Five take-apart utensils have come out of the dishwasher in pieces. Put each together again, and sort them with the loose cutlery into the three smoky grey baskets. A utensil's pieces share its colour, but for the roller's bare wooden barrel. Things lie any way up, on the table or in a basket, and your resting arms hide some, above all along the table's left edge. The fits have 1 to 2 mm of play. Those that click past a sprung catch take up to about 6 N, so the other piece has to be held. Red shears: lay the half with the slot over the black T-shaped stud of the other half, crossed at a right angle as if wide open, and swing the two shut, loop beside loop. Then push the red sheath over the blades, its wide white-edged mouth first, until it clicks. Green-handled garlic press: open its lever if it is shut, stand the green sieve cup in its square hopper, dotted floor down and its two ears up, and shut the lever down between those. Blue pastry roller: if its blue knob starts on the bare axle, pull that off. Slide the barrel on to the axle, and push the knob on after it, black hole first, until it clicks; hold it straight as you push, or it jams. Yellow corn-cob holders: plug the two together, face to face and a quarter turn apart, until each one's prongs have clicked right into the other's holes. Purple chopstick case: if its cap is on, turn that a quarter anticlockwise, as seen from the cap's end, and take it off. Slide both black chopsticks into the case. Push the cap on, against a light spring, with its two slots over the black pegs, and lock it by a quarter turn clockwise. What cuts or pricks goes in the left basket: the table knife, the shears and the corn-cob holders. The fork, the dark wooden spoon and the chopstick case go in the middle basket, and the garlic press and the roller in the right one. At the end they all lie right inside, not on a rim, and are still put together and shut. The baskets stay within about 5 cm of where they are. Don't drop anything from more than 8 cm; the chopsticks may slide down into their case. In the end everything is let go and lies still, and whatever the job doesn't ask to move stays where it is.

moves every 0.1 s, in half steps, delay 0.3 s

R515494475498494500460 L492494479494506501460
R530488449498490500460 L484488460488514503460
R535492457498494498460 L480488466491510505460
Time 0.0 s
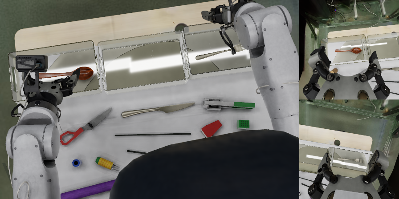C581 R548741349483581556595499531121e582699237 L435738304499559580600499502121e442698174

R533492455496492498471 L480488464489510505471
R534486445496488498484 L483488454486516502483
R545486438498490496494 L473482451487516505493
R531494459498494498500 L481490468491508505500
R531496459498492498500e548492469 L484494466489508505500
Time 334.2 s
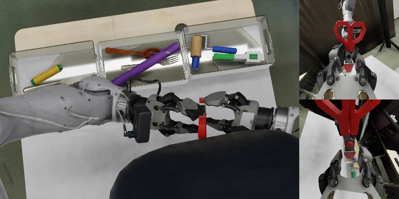C581 R530707269407529521502446584049e642640222 L526695262594474477492550414027e421650252

R559506508483512490511 Le493512493
R553508514485514490507 L481514512499496510490e477498487
R533508516489512493500 L457528528496492522490
R519508510490508495500 L444536534495492528490
R517506510492508495500 L442534534495494530490
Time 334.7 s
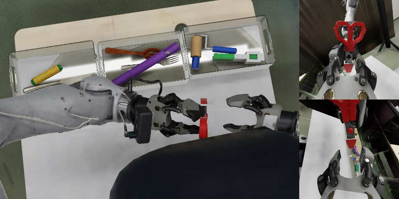C581 R541708270410537525506454589060e644638211 L525696262594476477492549413027e420649251

R515506510492506495500 L453528527495494524490
R515506508492506495500 L453528527495494524490
R517506510492508495500 L447534528493494527490
R513506507494506495500 L451528529495494524490
R513504507494506495500 L453526529495492524490
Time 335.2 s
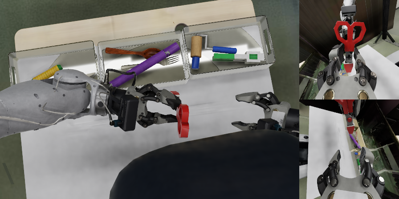C581 R546711271414544527510462592060e644637207 L511705270599501484485541410027e412642249

R515506508492508497500 L446532532495490528490
R513506509494506497500 L451528529496492522490
R515508508492506495500 L451528529496492522490
R517508510492508495500 L444534534495490528490
R513504509494506495500 L450528531495490524490
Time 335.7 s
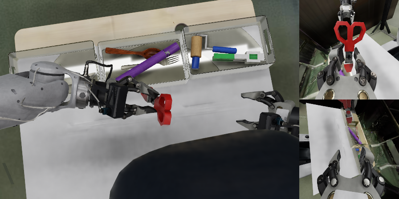C581 R549713273418549529514468594060e644637205 L499713277597521489482533407027e408635247

R513506507494506495500 L450526531495490524490
R517506508492508497500 L444532532495490528490
R513506505492506497500 L450526531498490522490
R515506510494506495500 L450528531498490522490
R517506510494508495500 L442534532495488526490
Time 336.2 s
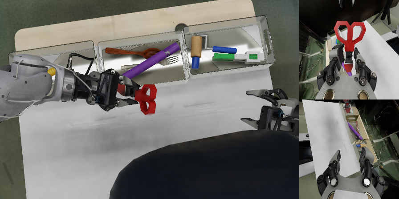C581 R552715274421554530518474595060e644636204 L487720283591541495483525405027e407631246

R515506510494508495500 L448526531498488522490
R515506508494508495500 L451526529498488522490
R515506508492508497500 L444532532495486526490
R513506507494506497500e500494504 L451528529498488522490
R515506510494506495500 L451526529498488522490
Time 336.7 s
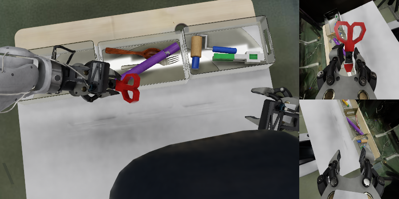C581 R556718276426559532524479595060e644636204 L474729291580560502489518402027e406627246

R515510506492508495500 L444532530497486526490
R512508505494506497500 L451526529498488522490
R513508505494508497500 L453526527498488522490
R517510506492510495500 L444532532499486526490
R513508505494508495500 L451526527500488520490e500506500
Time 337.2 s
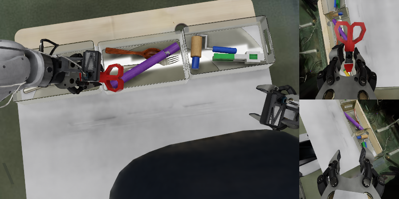C581 R560720277430563533529484594060e644636204 L462736298565575508497514401027e407626247

R513506507494506495500 L451526527498488520490e502508502
R515508508492508495500 L444532530497484524490
R513506507494508497500 L453528527500486520490
R513506507496508498500 L453528525500486520490
R517508510494508495500 L443534528499484524490
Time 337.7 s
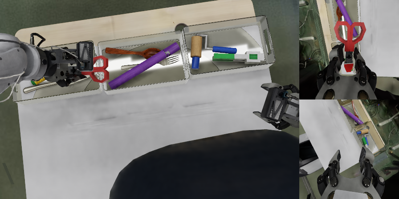C581 R564722278435569533536489593060e644636204 L449743305547587514506513401027e409627248

R513506509494508495500 L451528525500486522490
R513504509496508498500 L453532523500486520490
R513506507494508497500 L449540529500486522490
R515506508494508495500 L451536523500488520490
R515506512496508496500 L470548513501494512490
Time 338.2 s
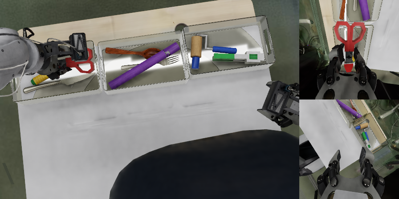C581 R567724280439572534541492591060e644636204 L438750311530593519516515402027e412630250

R515508512494510495500 L483562506501496506490
R511506509496508498500 L490552499
R509504507498506498500 L494542497
R513506507496508498500 L496540504
R511506507496508498500 L498540498
